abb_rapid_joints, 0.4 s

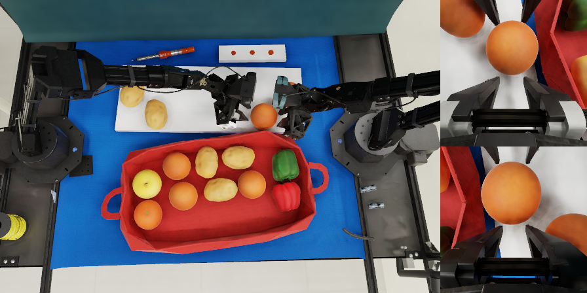R joints -18 -18 65 14 16 -19, 72 -216 47, 10 46 -88, 98 -21 0, 34. L joints 14 33 -2 -40 27 59, 90 -119 55, -13 -64 -76, -98 22 -2, 35. Camera -300 -30 977, 30 -1 -95, -2 -100 0
T_ROB_R: MoveAbsJ [-18.5,-18.1,65.2,13.6,15.6,-18.6], vmax, fine, tool0;
T_ROB_R: g_MoveTo 33.7;
T_ROB_L: MoveAbsJ [14.3,32.9,-1.7,-40.0,26.7,58.6], vmax, fine, tool0;
T_ROB_L: g_MoveTo 34.6;

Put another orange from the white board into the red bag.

T_ROB_R: MoveAbsJ [-18.1,-17.9,65.6,14.3,15.0,-19.4], vmax, fine, tool0;
T_ROB_L: MoveAbsJ [14.6,32.9,-0.7,-41.0,26.7,59.5], vmax, fine, tool0;
T_ROB_L: g_MoveTo 34.0;
